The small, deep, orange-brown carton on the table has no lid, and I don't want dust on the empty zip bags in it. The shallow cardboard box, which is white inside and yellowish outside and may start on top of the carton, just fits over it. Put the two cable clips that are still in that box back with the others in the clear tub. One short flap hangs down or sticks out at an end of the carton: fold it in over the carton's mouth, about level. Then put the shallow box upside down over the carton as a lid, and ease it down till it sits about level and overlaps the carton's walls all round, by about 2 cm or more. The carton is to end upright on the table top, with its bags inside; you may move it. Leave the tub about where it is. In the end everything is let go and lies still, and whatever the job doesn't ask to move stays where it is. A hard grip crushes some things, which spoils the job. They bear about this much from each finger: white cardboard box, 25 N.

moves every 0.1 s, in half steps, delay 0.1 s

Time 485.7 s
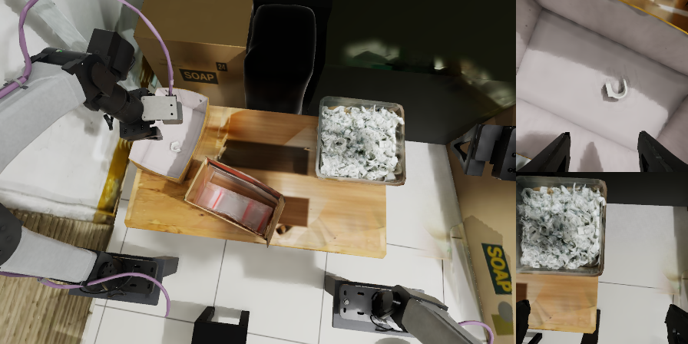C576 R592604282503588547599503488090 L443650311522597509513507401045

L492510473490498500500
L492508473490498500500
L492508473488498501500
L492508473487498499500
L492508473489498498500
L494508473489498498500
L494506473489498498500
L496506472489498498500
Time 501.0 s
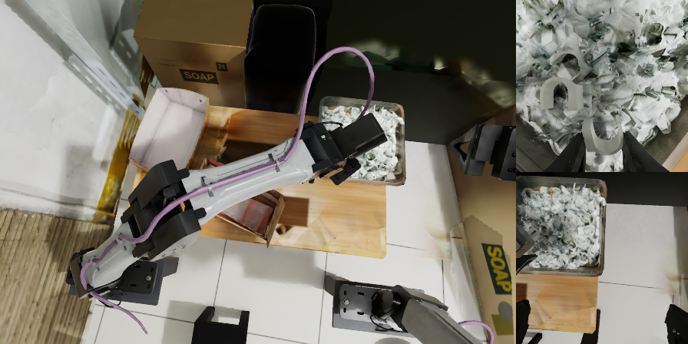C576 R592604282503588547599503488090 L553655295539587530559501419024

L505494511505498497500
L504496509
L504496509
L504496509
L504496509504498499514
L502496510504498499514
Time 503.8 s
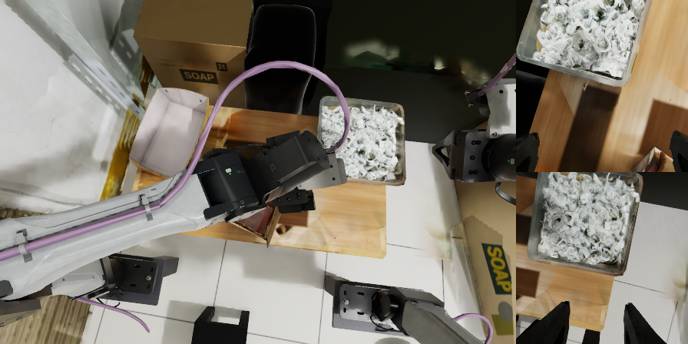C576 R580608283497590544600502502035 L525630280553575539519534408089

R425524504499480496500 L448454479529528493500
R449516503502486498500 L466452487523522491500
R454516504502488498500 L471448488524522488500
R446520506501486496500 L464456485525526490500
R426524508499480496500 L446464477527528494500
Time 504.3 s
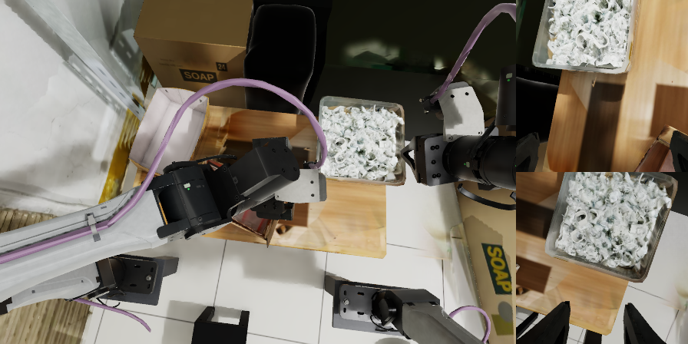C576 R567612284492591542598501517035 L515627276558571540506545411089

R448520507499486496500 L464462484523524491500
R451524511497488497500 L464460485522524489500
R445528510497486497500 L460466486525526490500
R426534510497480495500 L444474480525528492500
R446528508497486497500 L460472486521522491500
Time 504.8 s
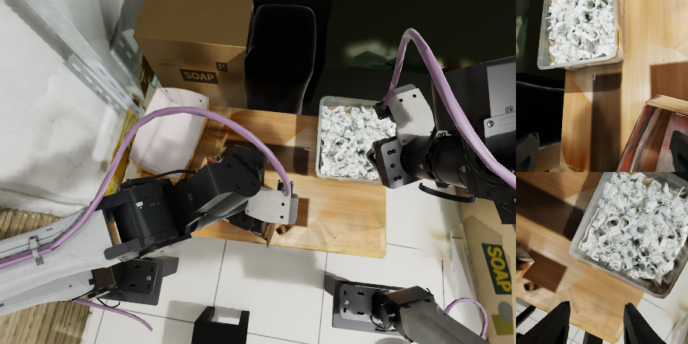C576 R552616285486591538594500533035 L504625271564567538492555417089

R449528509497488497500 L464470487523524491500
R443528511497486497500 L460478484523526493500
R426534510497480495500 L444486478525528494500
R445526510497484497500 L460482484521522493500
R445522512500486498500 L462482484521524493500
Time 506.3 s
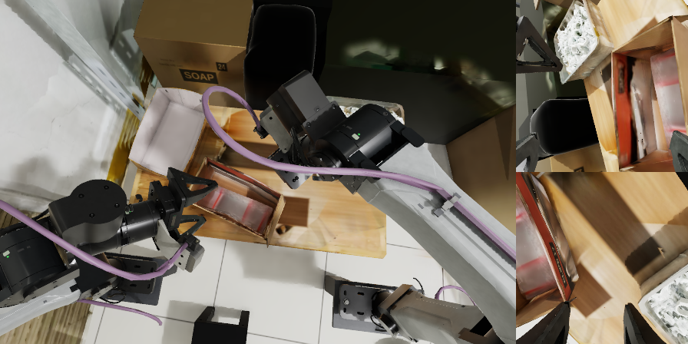C576 R515631290480595525575499566035 L475626262579553531467579448089

R434518507500478500500 L463524471518528500500
R435520504498478500500 L475524469518530498500
R431520505498476500500 L477538470518534498500
R420522508496472501500 L471552470520532500500
R434522500496476499500 L479536472518528498500
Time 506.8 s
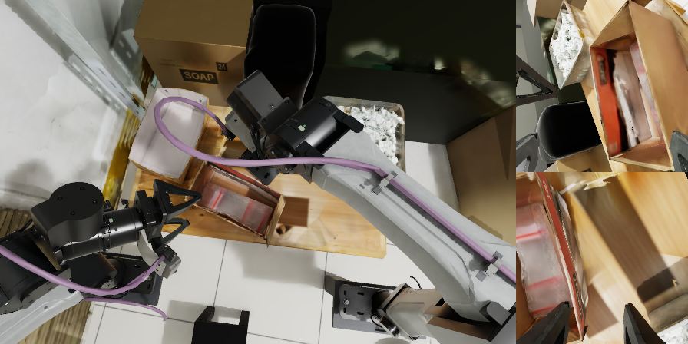C576 R501636292477595521564499577035 L466633260582551527461584462089

R448522497496480499500 L498528472518530496500
R459518499496482499500 L506526480516528497500
R459518499496482501500 L507528486515524495500
R462520496496484499500 L508518492515520493500
R470520494496486499500 L511512493515518493500
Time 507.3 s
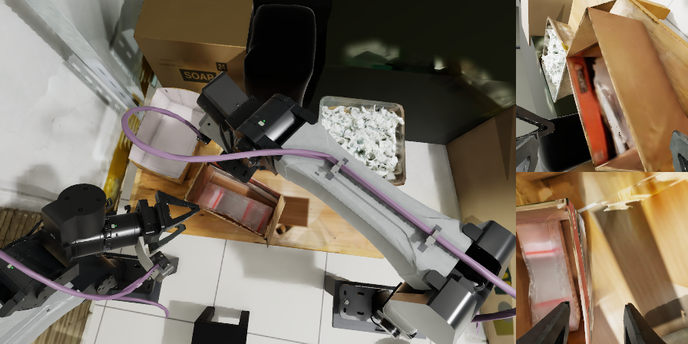C576 R492640293476596517556500583035 L464640257584551519455585472089

R472514496496488499500 L509508496513514493500
R476512495496490499500 L510508498513512493500
R476512495496490499500 L508510498511512493500
R478514493496490499500 L507510496511512493500
R480516492496490499500 L507510496509510494500
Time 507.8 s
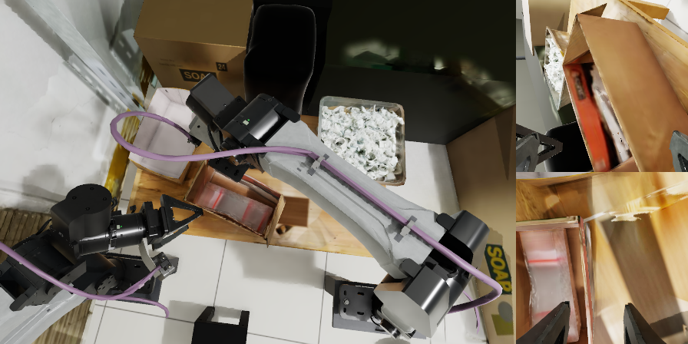C576 R488641294475595516552500585035 L465643257585550517454586479089

R486514493496492499500 L505504497508508492500
R490510494496494499500 L505500497507506492500
R492506493496494499500 L505498497505506493500
R492504493496496499500 L503496497505506493500
R494506493496496499500 L503498497505506493500
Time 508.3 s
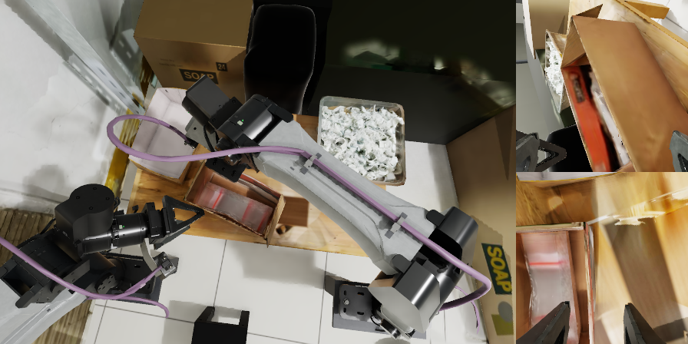C576 R487642294474595515551500586035 L465644257586549517454587481089

R494508493496496499500 L503498497503504495500
R494508493496496499500 L503500497503504495500
R494510493496496499500 L503500497503504495500
R496510491496496499500 L503498497503504495500
R496510491496496499500 L503498497503504495500
R496510491493496497500 L503498497503504495500
R498510490493496497500 L503498497503504495500
R496510491495496497500 L503498497503504495500
R496508493 L503498497503504495500
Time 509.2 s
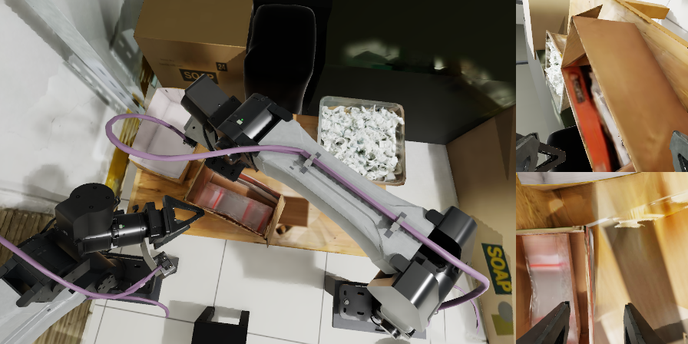C576 R486642294474595515550500586035 L466644258586549516454587482089

R496508493 L503498495503504495500
R496508493 L503498495503504495500
R496508493 L501500496503504495500
R496508493 L501500496503504495500
R498508492 L501500496
R499504494
R499502496
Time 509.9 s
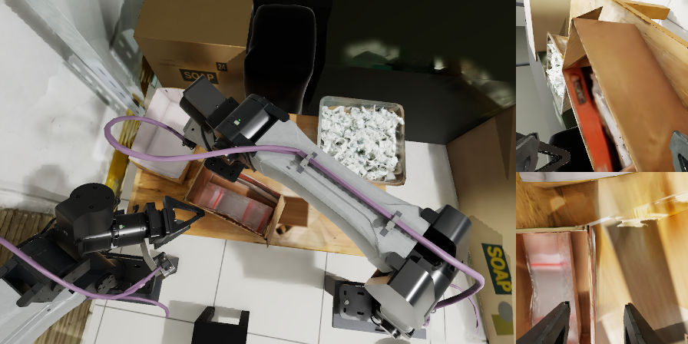C576 R486643294475596514549500587035 L466644257586548516454587483089

hold
L502496500
hold
hold
hold
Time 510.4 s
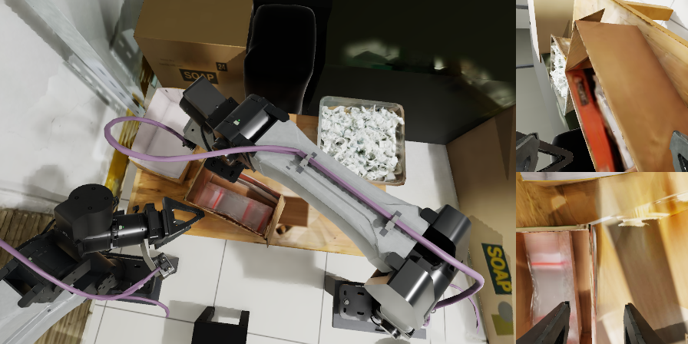C576 R486643294475596513549501587035 L466644257587547515456588484089

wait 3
R496522499
R492542500498502500500
R489556498
R492562500
R491552504
R491540506
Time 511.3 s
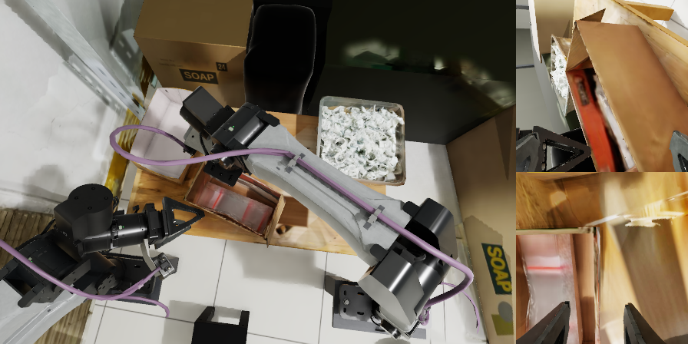C576 R485651293476597511548502588035 L466644257587547515456588484089

R491532506503504503500
R495526503
R496526501
R497526503
R498528502
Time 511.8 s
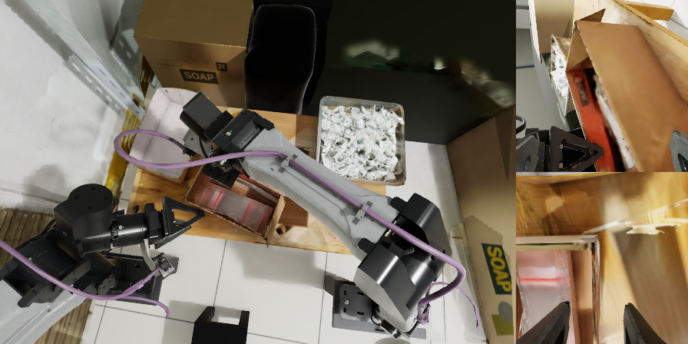C576 R483654294474596513548501588035 L466644257587547515456588484089

R500532502
R500528500
R502522500498504498494
R504518499498504500494
R504514499500504500489
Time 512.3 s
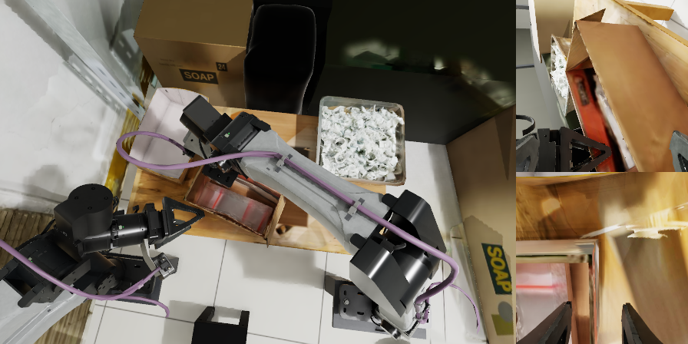C576 R482656294475596512548502588030 L466644257587547515456588484089

R504512499500504500489
R504510499500504500489
R504510499500504500489
R506510499500504498491
R506510499500504498493
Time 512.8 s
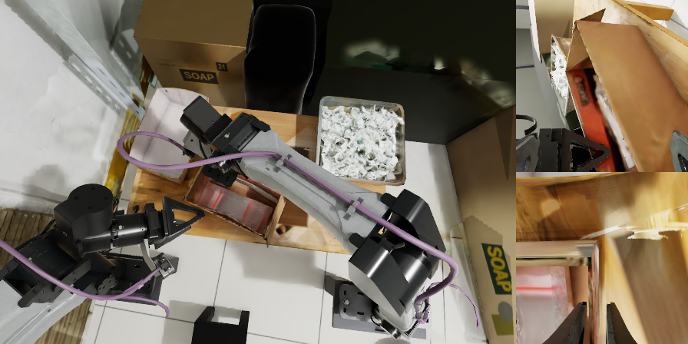C576 R482657294474596512548501588009 L466644257587547515456588484089

R506510499500504498495
R506510499500504498495
R506510501
R506510501
R506510501
R506510501500504498504
R506510501
R506510501
R506510501
R506510499
R506510499
R506510499
R506510499
R506510499
R506510499
R506510499
R506510499
R506510499
R506510499
R506510499
R506510499
R513492501498512498500
R517472504498522498500
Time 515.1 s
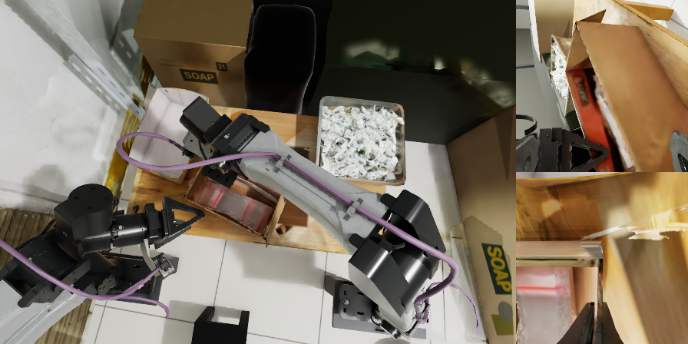C576 R482657294474596513549502587002 L466644257587547515456588484089

R525472509498534498500
R527472512502542500500
R534472515503546497500
R538472516503550497500
R543472519505552497500
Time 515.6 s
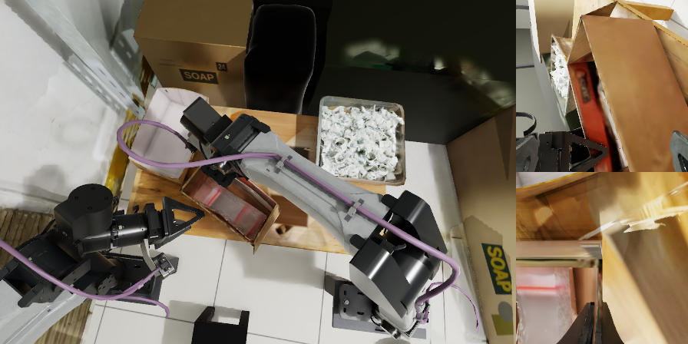C576 R483657293476596515566505575002 L466644257587547515456588484089

R546472523507554496500
R548472524507554496500
R546470524506556499500
R546470524506556499500
R548470524506556499500
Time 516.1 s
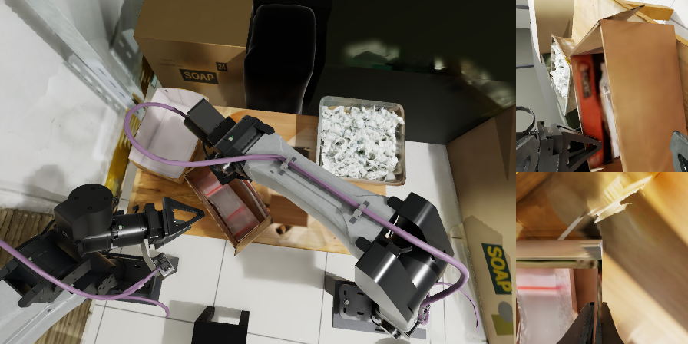C576 R489657295484596522586503551003 L466644257587547515456588484089

R548472522505554497500
R550472522505554497500
R548476520505552497500
R544480521506546499500
R537480518506536499500
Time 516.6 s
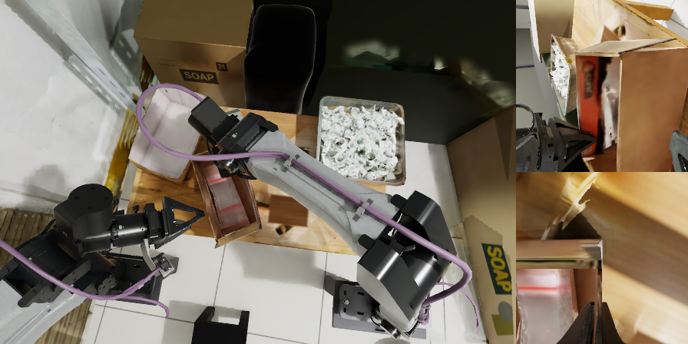C576 R493657296491596525597502524003 L466644257587547515456588484089

R532486515506526499500
R530492514505520497500
R527498512505516497500
R527504512503514497500
R527504512503512495500
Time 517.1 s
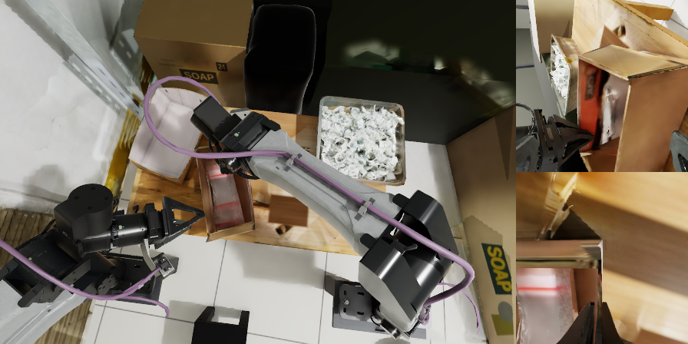C576 R495657296493596527599503514002 L466644257587547515456588484089

R525504511503510495500
R525504511503508495500
R525504511503508495500
R525504509501508494500
R525504509501508494500
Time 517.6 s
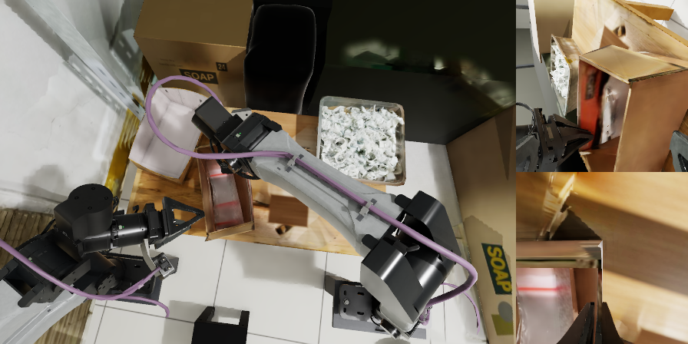C576 R495657296493596527599503513002 L466644257587547515456588484089

R525504509501508494500
R523502511503506495500
R518502508501504496500 L513514495498498502500
R512502506 L525526492499496504500
R509502502500502498500 L535534492501496506500
R502500500500500500500 L533536501501490506500
L532522513502488502500
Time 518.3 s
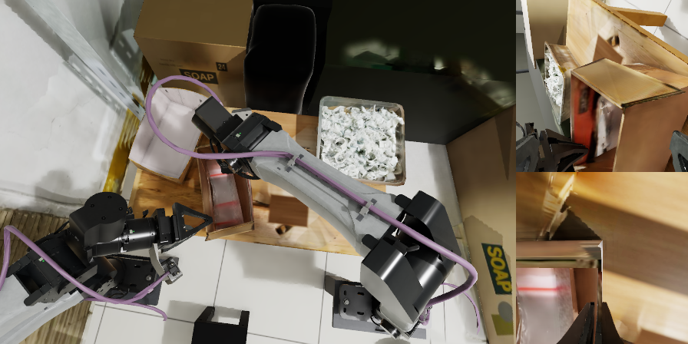C576 R495657296493596527599503513002 L470649254585551513451586483089

L531508518506488499500
R506502499 L522498518505490495500
R506502501 L515494513507494494500
R504502499 L510492498505496495500
R504502499 L509498484503498495500
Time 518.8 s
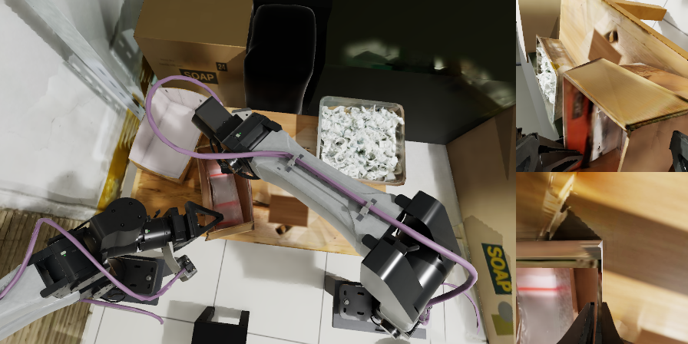C576 R495657296493596527599503513002 L474650256584551518451585482089

R504502499 L508500474
R504502499 L508502470
R504502499 L510496469
R504502499 L508494472
R504502499 L508486474500494498500
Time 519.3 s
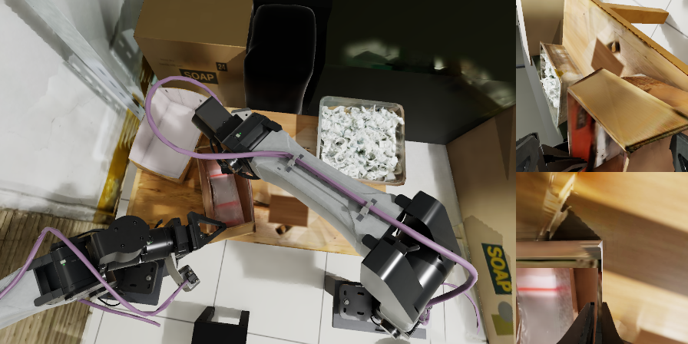C576 R495657296493596527599503514003 L476649250584551517452586483089

R504502499 L509478475500492498500
R504502499 L509460484502484498500
R504502499 L511442493503476497500
R504502499 L508430510507468496500
R504502499 L505430523512460497500
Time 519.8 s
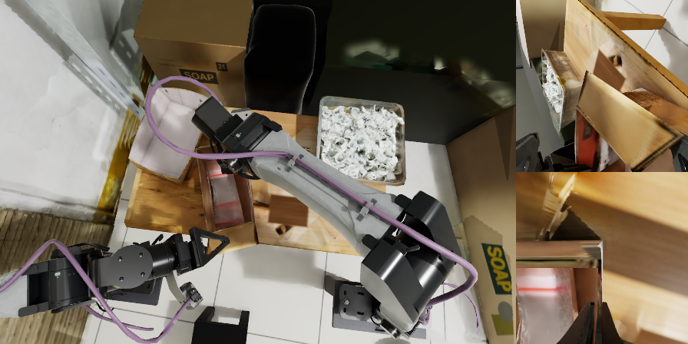C576 R495657296493596527599503514003 L478644244583552521451585482089

R504502499 L499442543516460500500
R504502499 L498448554521464503500
R504502499 L495460562524478505500
R504502499 L496468566526490505500
R504502499 L497484560525502503500
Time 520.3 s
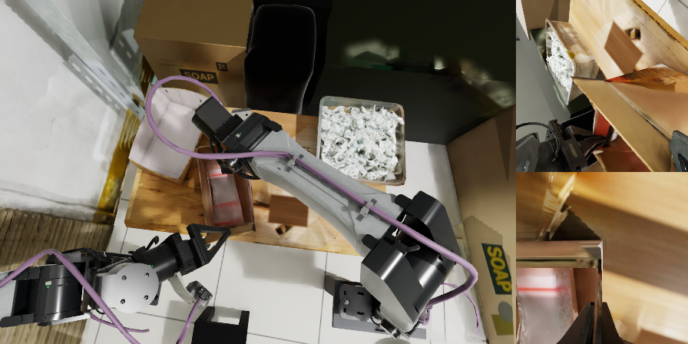C576 R495657296493596527599504513003 L477638252575554539449584481089

R504502499 L503494542523514503500
L509502523519520502500
L510506506513520501500
L510512498511518502500
L509514496508514500500
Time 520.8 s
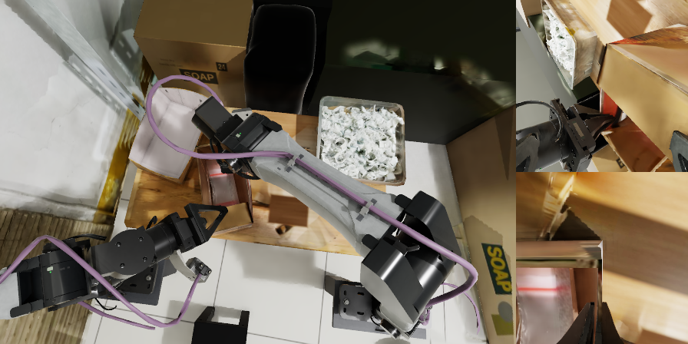C576 R495657296493596527599504512002 L477638260575552541447584490089

L506518499508512500500
L504520501506510499500
L505518503506510499500
L504516501506508499500
L504514499506508501500
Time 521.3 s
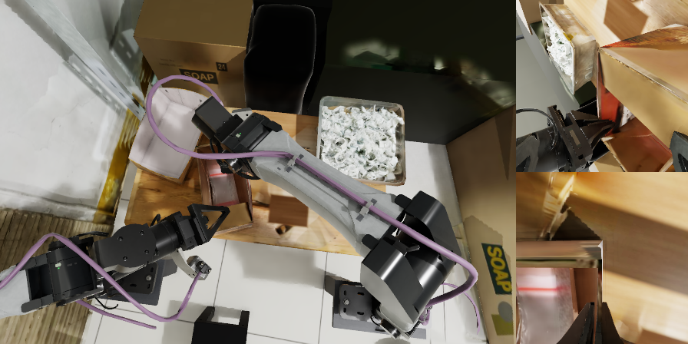C576 R495657296493596527599504512002 L477640261576551540447585494089

L501514496504506501500
L499514496503506503500
L499514496501504504500
L497514497
L497514497
L497514497
L497514497
L497514497
L497514497
L497514497
L497514497
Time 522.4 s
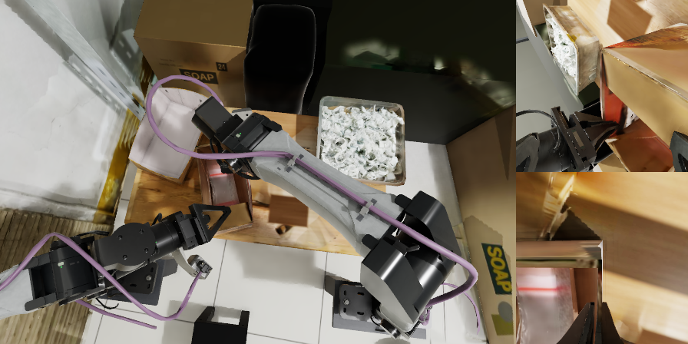C576 R495657296493596527599504512002 L478640261577549540448585496089

L497514497
L495514497
L495514497
L495514497
L495514497
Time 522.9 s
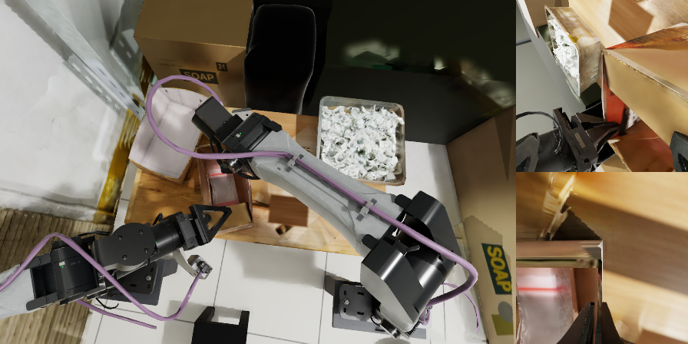C576 R495657296493596527599504512002 L478640261578549539448585498089

L495514497
L495514497
L495514497
L495514497
L493484497495496503500
L492456500490490500500
L483442508479478497495
L480428519473468488495
R504500499500498498533 L472428533469460480493
R504500499500498498533 L466438540468456476493
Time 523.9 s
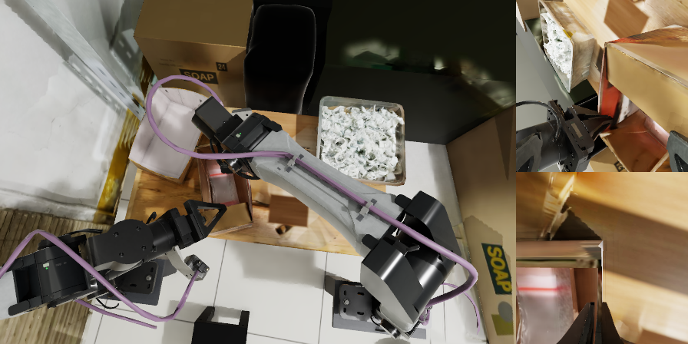C576 R495657296493596527599504512015 L475636262572555541447583481083

R500498502500498500520 L461448544466456475493
R499492504 L464452539465458473493
R500464498 L469452536469462472493
R502434489 L474452532473466471493
R502424489 L484454522480474474493
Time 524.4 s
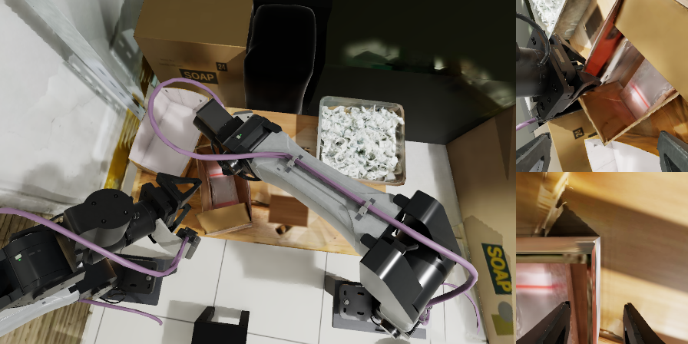C576 R496658294495597525599502512035 L466634269563561549464578449070

R496404491511492502500 L483458526480474474493
R496390491517484502500 L480458531478470474493
R496394491527472500540 L474460541475464473493
R495400495536462498540 L475460543474464473493
R497416497542456495535 L476464540473464471493
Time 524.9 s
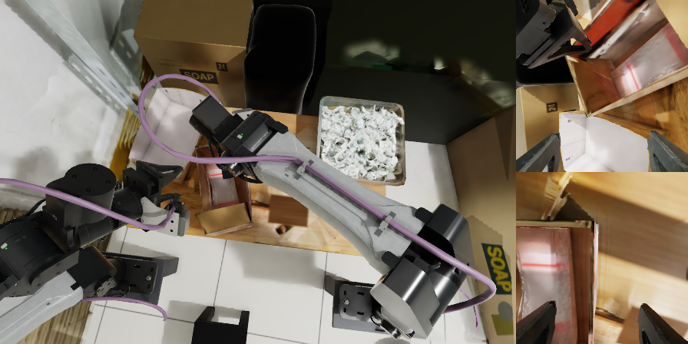C576 R497647292494596529598500520074 L459634275556565552485569429057

R500430500543454492516 L477466542473464471493
R497432507545452492508 L476468540475464473493
R492428512546452494500 L477466542475464473493
R489422513548450495500 L477466544478464474493
R486420511548450495500 L476468546478464474493
